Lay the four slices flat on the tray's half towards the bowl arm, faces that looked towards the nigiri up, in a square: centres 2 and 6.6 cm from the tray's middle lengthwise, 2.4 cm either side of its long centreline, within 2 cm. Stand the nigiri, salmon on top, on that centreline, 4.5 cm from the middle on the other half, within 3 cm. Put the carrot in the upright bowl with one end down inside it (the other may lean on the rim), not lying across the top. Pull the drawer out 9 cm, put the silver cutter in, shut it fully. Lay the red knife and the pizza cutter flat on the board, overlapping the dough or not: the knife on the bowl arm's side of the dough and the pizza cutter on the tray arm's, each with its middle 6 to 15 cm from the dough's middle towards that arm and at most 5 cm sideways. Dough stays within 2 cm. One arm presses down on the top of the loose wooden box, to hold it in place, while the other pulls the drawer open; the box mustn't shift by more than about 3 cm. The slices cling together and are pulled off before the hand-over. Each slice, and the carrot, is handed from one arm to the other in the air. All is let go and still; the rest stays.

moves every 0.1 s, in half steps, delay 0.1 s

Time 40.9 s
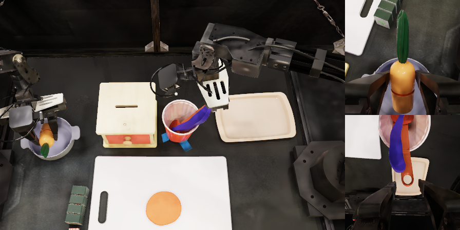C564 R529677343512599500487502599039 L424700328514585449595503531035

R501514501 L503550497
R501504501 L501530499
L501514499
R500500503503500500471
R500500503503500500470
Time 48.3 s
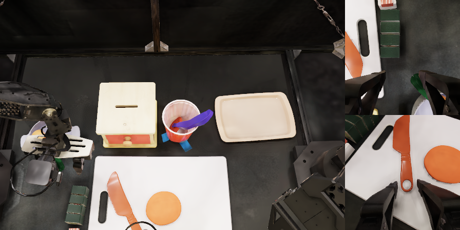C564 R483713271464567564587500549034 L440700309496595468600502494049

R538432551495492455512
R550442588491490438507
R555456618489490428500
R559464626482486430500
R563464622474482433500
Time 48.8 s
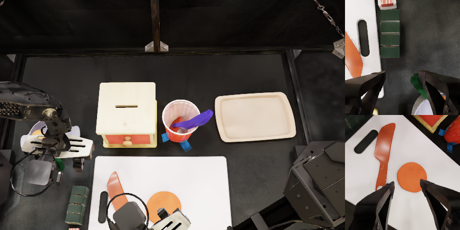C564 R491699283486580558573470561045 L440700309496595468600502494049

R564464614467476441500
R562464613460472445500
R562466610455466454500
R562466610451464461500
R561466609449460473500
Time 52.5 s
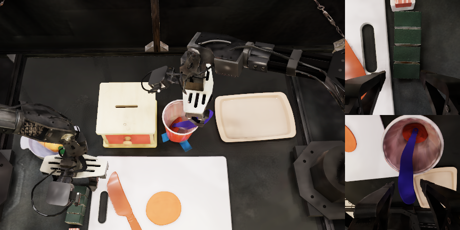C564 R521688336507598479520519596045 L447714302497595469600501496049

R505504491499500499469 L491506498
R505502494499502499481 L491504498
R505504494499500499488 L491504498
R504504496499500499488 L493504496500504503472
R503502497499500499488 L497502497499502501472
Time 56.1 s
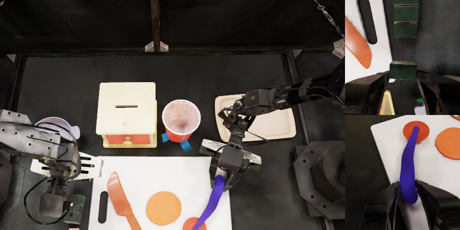C564 R534714298476566429406501533027 L446702309499600507600502494036

R501504499
R503504500497500500514
R501504499497500500514
R501502499499500499511
hold
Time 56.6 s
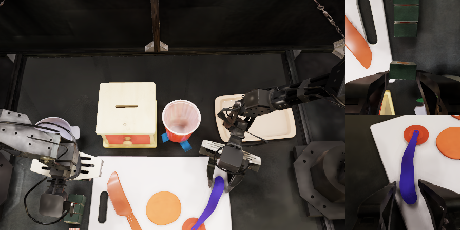C564 R534715297476566429406501533039 L446702309499600507600502494036

hold
hold
R502474507
R504448514
R474420520517516505512 L521488500481494494490
R444406520536530508512 L545478501463486491490
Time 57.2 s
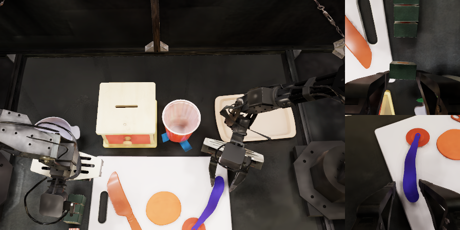C564 R535710298476566429406504535043 L447702309499600505600501494036

R423406514549538512506 L570466504445478486490
R413410507553540516500 L579462502438474485490
R417418506550536516500 L584460500434472483490
R420422505548532516500 L586458497433472485490
R427430506540528515500 L588456499431472484490
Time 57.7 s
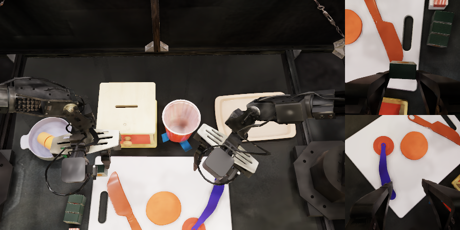C564 R522695301458584465422487561051 L461695310512593466599492514036

R430432506538524515500 L589454497433474482490
R434432505536522514500 L588454499431474481490
R432428503538520515500 L588452499431474481490
R428424502540522515500 L588450499431474481490
R426426501542526514500 L588448501432474479490
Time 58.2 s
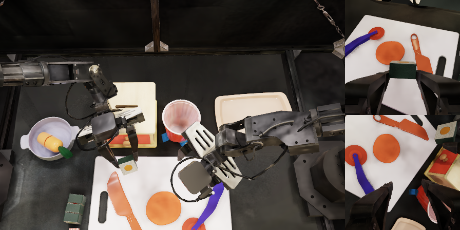C564 R510684303451587499439466572051 L479688310534562430592494539036

R426424501542526514500 L579452502440476480490
R426424501540524512500 L571454502445478483490
R448444498526514510500 L544468499465488488490
R469462496513504509500 L523480499485496492490
R478472494503500508500 L508488500497500494490
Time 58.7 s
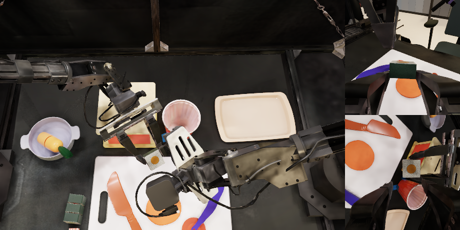C564 R500675305451582530454446571051 L493682310550530419584504554036

R481476491500498508500 L504492498
R482478490500498508500 L501492499
R484478488499498507500 L503492500
R488484489500498506500 L501494499
R494490495 L501496499
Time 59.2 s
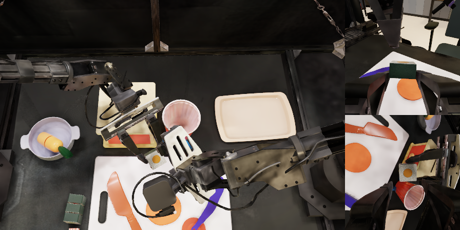C564 R498673305450581531455445570051 L493681310551528419584503554036

R496494496
R497496500
hold
hold
hold
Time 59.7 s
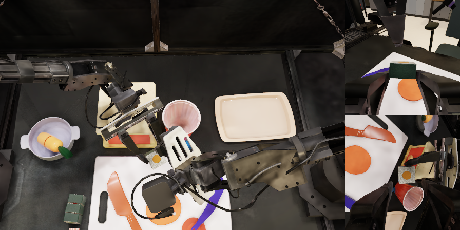C564 R497672304449580531455444570051 L494681310551528419584502554036

hold
R489520509501504496500
R475540518504508490500
R471546523504508493500
R476544527503506497500
R486526522
R494510513
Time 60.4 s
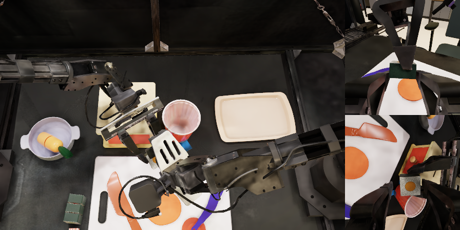C564 R492679306452581534455444570051 L494681310551528419584502554036

R499504510
R500502508
R502502507499502499470
R502500507499502499470
R503502506499502499483
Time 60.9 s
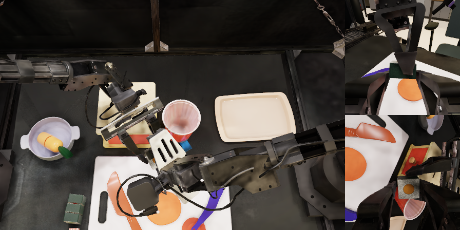C564 R492680307452581534455444570038 L494681310551528419584502554036

R504504504500502497487
R503504506500502497487
R504502504500502500487
R503504503 L500500503499498501515
R503504503 L500500500499500501515
R503502503 L499500501499500501511
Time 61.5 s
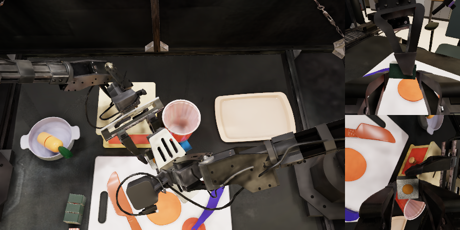C564 R492680308452581534456444571036 L494680310551528419584502554044

R501504499
R501502496
hold
R515480489 L481494524
R529456483499500499490 L463490547501502501500
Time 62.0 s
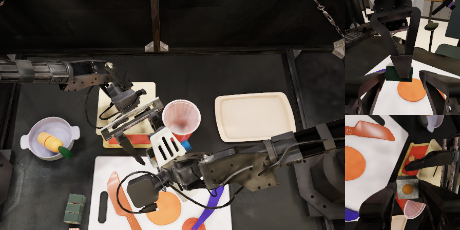C564 R492680309453581535456444571036 L493680310551527418584503553049

R561462507489508498490 L425506535522514512500
R588480531477516495490 L390532514542530522500
R595504556470520497490 L377546481557540527500
R598522573469524496490 L372558462561544528500
R596536573469524496490 L370564455566546525500
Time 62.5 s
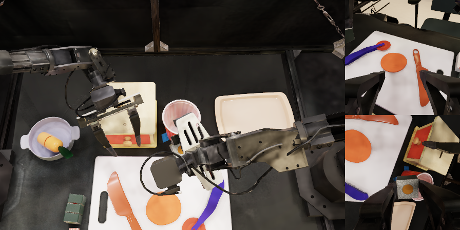C564 R508678314459587528461456581035 L475684315533552421592502540051

R591544566469524496490 L370566455568548521500
R588552564470524497490 L371568458569548514500
R588556561470524497490 L372568462567548509500
R585562561471522496490 L389558467558542507500
R582568558471522496490 L407550475550536505500
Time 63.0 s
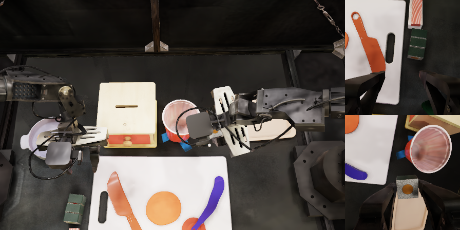C564 R528689329467593515476477594036 L448695306502588452600501506051

R578572557471522496490 L443534486530524503500
R578574557471522496490 L471522496514512502500
R567568548474520496490 L489514501504504504500
R557562538479518497490 L493512499
R532540518486510498490 L493512499
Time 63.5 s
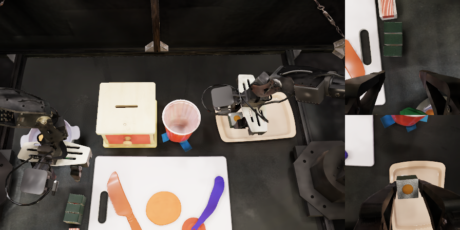C564 R545703342471596501490495599036 L440699304498595468600501494051

R512520505492504500490 L493510499
R501510496 L496510499
R501506496 L497508497
R501506496 L497504497
R503506497
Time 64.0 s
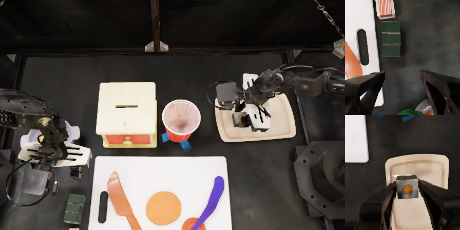C564 R547706344471596498493500600036 L439700304496595468600502493051

R500504497
R501504499
hold
hold
hold
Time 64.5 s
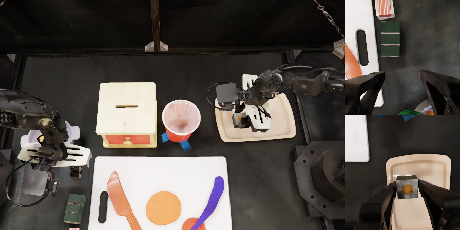C564 R547707344471596497492501600036 L439700304496595469600502493051

hold
R496514502 L518506489
R492528503 L536514481500502500500
R493534502 L538528473
R494534500 L534538471
R497532497 L521546476
R497532497 L512548478
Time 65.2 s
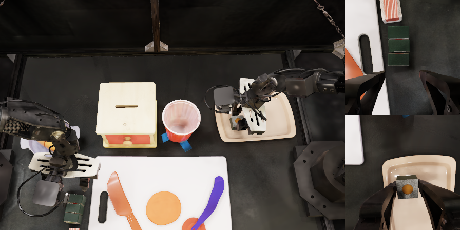C564 R547713344472596497493501600036 L443707299494595469600503492051

R497520497 L503546481
R497510497 L501540484
R497502497 L499524489
L501508496
R497500497501500499514
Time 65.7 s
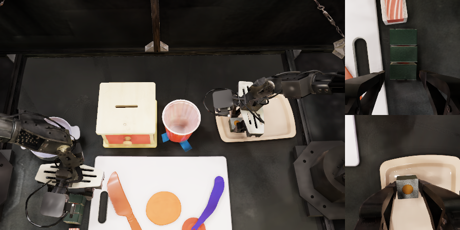C564 R547716345471596497493501600036 L444715296495595469600503493051

R499500499501500499506
R498500496
hold
L501500499499502499470
L501498499499502499470
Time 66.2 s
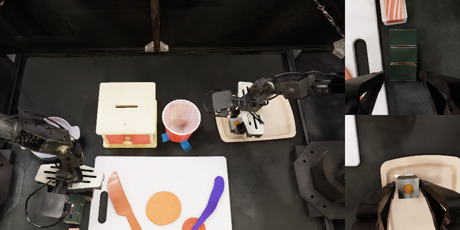C564 R547716344472596498493500600042 L444715296495595469600503492045

R500472500 L501500501499500499483
R499444501 L500500500500500500486
R478416488507494504500 L500500500500500500486
R458402478515490508500 L500500500500500500486
R433400458522482509500
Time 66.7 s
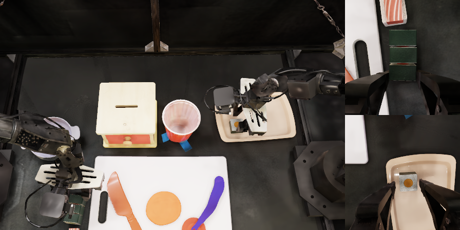C564 R546708342473596498493500600042 L444715296495595468600502492036

R420402449526476510500
R412408439530474511510 L499494504507500498490
R409410439532474513510 L500490508515500498490
R406414437532472513507 L502488513531500496490
R405416435532472513500 L504488514545502495490
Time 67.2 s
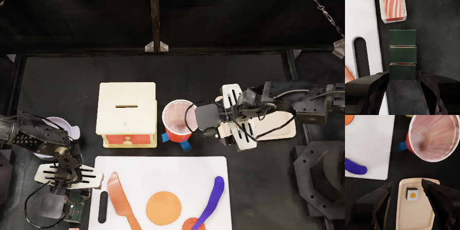C564 R530690329467594511477480595051 L444714297495596474600503493036

R402426433532472513500 L505488515553504492490
R398432431533472511500 L505488518556506492490
R396440427535472512500 L507476522546506491490
R394446426533474514500 L508466524534506493490
R406454434529476513500 L520442529500500494490
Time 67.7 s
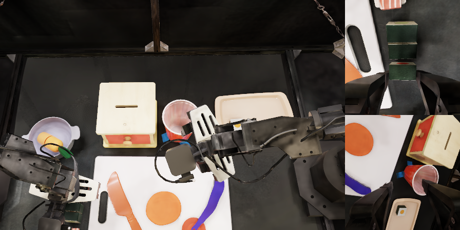C564 R509677313456586525461457581051 L444711300498599510600503493036

R419462446525480512500 L535422529471494493490
R449470473516490509500 L567424528447480487490
R474478490507496507500 L586436521435470482490
R485480502 L600442515430466479490
R489484503 L601446513430466479490
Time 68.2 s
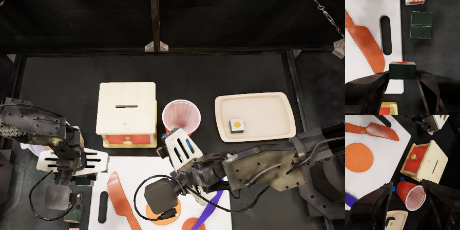C564 R498674304450581530454445570051 L453699305504598481600496502036

R490484505 L603446512427466480490
R490484502 L604444513427466480490
R493486502 L604442516427466480490
R496492502 L604440516430468479490
R497496503 L603438518430468479490
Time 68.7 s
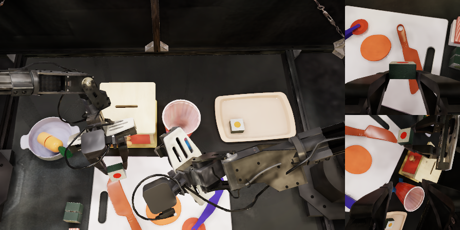C564 R497672304449580531455444569051 L473691307526573436595493531036

L601438516428468478490
L592442518435470479490
L583444519442474480490
L555458514465484485490
L526472510485492489490
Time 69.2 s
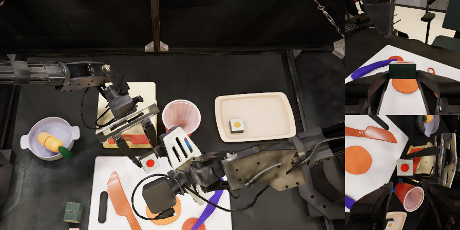C564 R497672304448580531455444569051 L491683309548532419585504552036

L512480508497498494490
L507482507
L507484507
L506484508
L505488507
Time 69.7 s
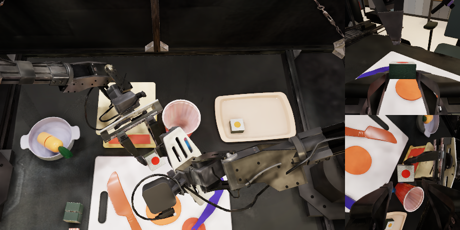C564 R497672304448580531455444569051 L493682309550528418585503553036

L502492504
L501494501
L501496501
L501496499
L500496500
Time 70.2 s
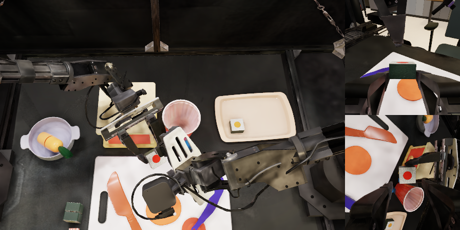C564 R497672304448580531455444570051 L493681310551528418584503554036

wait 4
R489520512506506497500
R479540524510510495500
R473552527508508494500
R472550525504504496500
R481532515
R490516508
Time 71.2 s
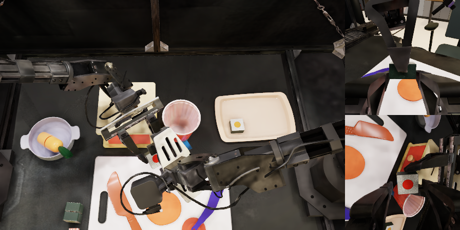C564 R493679309451580536457442570051 L494681310551527418584503554036

R497506500
R499506499
R499506499501500499470
R499506499501500499470
R500506497500500500482
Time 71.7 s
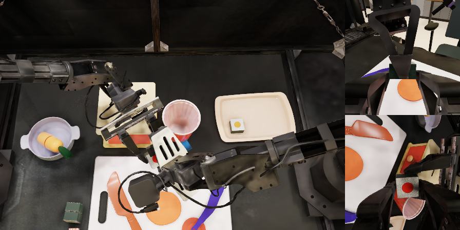C564 R492680309451580536457442570038 L493680310551527418584503554036

R500502497500500500486
R501502499500500500487
R501502499500500500487
L501498499500500500515
L501498499500500500515
L500498500500500500511
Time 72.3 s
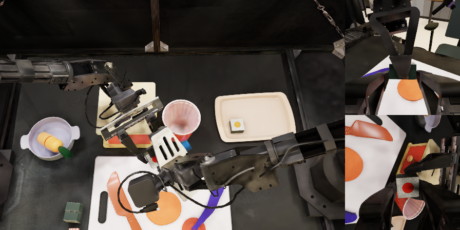C564 R492680309451579537458442570036 L493680310551527419584503554043

hold
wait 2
R515480492 L486496522
R530460484 L471490541
R557452511489506498490 L437504534519510503500
R578458539480512495490 L410522519534520510500
